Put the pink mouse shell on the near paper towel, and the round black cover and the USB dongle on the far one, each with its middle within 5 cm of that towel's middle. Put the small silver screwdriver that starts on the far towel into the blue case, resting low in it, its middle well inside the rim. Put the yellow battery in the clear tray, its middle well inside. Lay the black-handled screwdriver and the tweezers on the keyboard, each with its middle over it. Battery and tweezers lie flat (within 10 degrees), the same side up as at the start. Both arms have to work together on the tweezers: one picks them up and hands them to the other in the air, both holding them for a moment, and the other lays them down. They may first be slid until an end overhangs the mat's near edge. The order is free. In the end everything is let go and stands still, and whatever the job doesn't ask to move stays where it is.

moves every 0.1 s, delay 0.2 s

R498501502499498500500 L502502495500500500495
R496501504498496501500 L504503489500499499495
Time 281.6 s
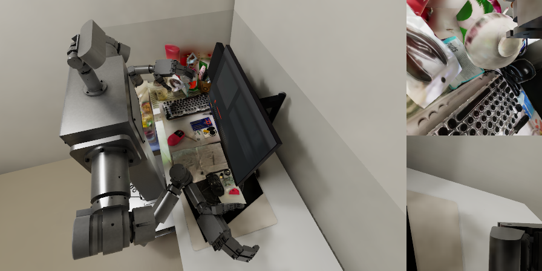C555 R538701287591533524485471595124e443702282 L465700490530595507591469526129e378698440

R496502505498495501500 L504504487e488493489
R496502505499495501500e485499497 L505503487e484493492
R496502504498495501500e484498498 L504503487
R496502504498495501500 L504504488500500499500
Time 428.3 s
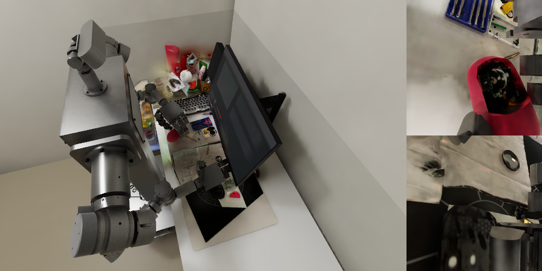C555 R515732361495582558401490505070e421697271 L465725416495600493590502456048e368695445

hold
R504501502e507502499
R509502504e511504502
R508504503
R505506502
R502507501
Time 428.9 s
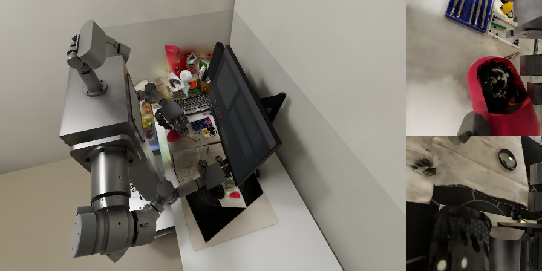C555 R517732362494581558401490505070e423698271 L465725416495600493590502456048e368695445

R501507500
R497505498
R494501496
R495501497
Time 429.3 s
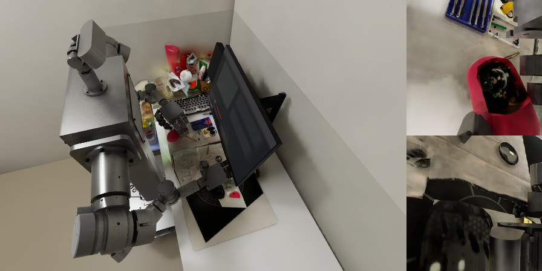C555 R518734363495581558401490505070e426699271 L465725416495600493590502456048e368695445

R495501497
R494500497
R495500497
R495501497
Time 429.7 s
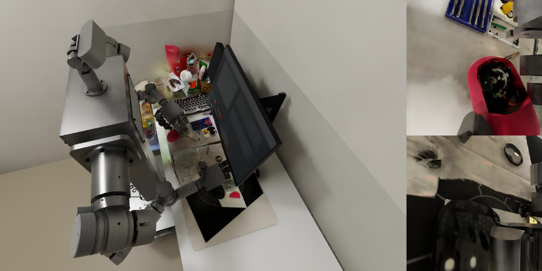C555 R516734361495581558401490505072e425699269 L465725416495600493590502456048e368695445

R495501498
R496500498
R496500498
R497501498
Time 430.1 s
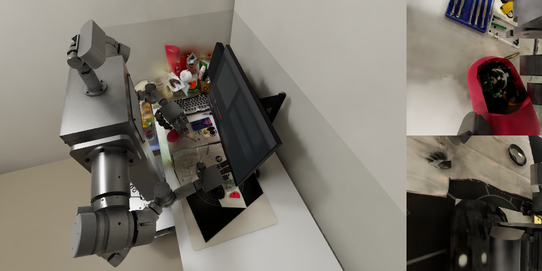C555 R515734360495581558401490506072e424699268 L465725416495600493590502456048e368695445

R500497499
R501493501
R501492501
R502492500
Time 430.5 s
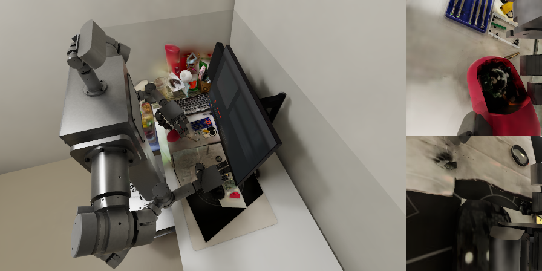C555 R513734360495582558401490505072e423698267 L465725416495600493590502456048e368695445

R501496500
hold
hold
hold
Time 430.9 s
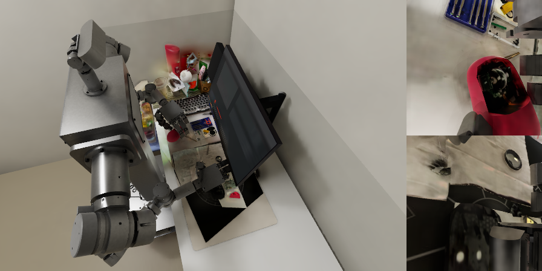C555 R514732360495581558401490505072e421697268 L465725416495600493590502456048e368695445

R498498495502499502500
R496496490502500505500
R495496487502500507500
R495496491503500506500
R495498491502500505500
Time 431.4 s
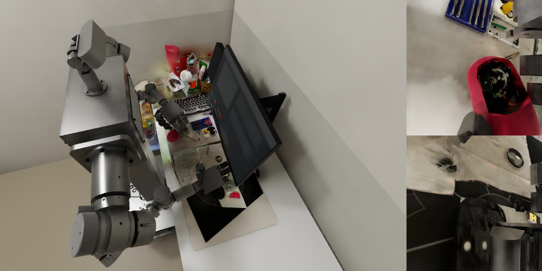C555 R513731357492581558401487505072e418697268 L465725416495600493590502456048e368695445

R495500489502500507500
R497499493502501505500
R499500500503501502500
R500506500
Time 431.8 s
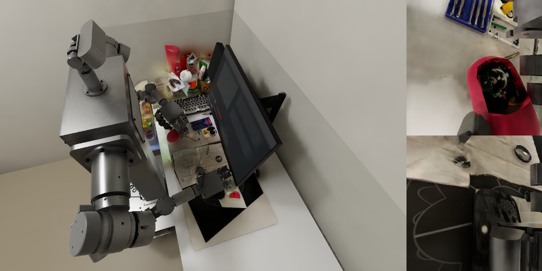C555 R511731352485579559403478504072e411693271 L465725416495600493590502456048e368695445

R500509499e506504492
R500509499e511507483
R499506501
R499502504
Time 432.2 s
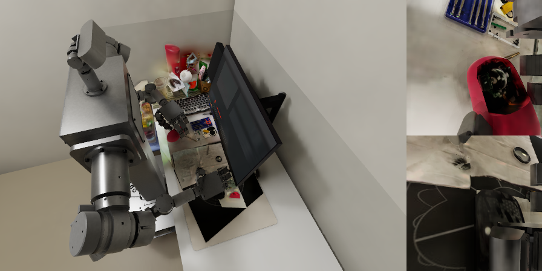C555 R511732353484576563403476505071e411693272 L465725416495600493590502456048e368695445

R498502506
R497502506
R496502506
R497502506
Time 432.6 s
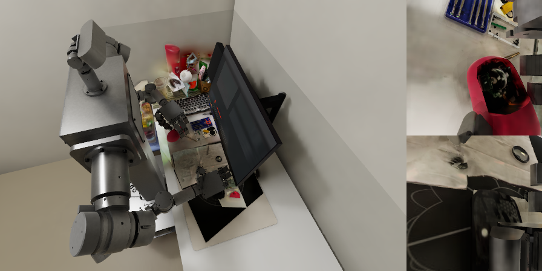C555 R512732354486577562403477506070e413694271 L465725416495600493590502456048e368695445

R498497504
R499492502
R503491502500500499500
R507491503500500496500
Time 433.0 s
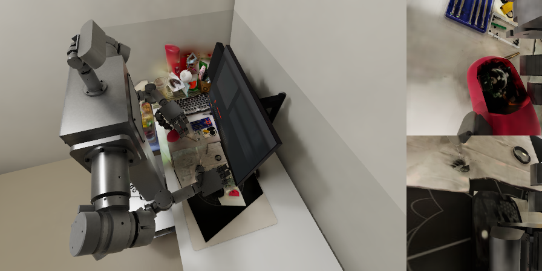C555 R510732356485578561403477505071e412693273 L465725416495600493590502456048e368695445

R506496502499500496500e513508487
R505501500498500496500
R503501501
R503501500499500498500
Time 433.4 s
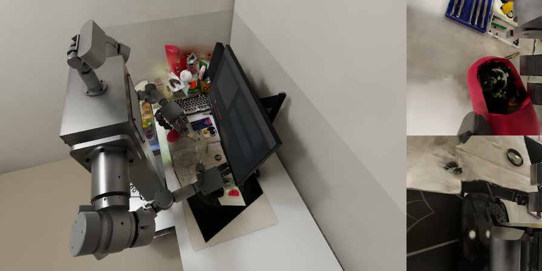C555 R512730356488579561402481505071e413694272 L465725416495600493590502456048e368695445

R502501501500500498500
R502501501499500498500
R502501500499499498500
R502501500499500498500
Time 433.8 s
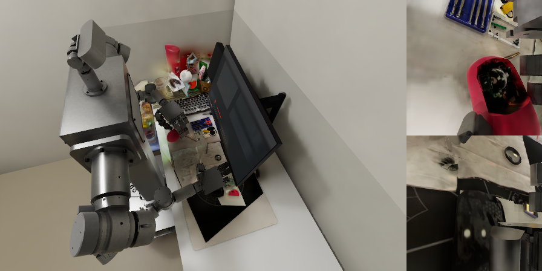C555 R513730357490579560401484505071e416696269 L465725416495600493590502456048e368695445

R503501500
R502500501500500498500
R502501501
R503501501499500498500
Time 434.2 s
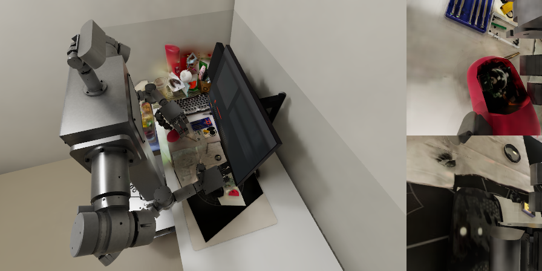C555 R514731357492581559401486505071e418696269 L465725416495600493590502456048e368695445

R502501501499500498500
R502501500499500498500
hold
hold
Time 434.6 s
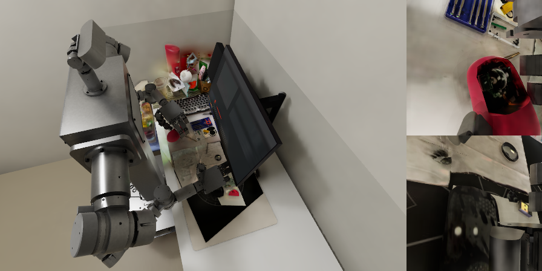C555 R515731357494581558401489505071e420697267 L465725416495600493590502456048e368695445

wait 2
R502501506500505500500
R504502511500510500500
R503501509500508500500
R503502507500507500500
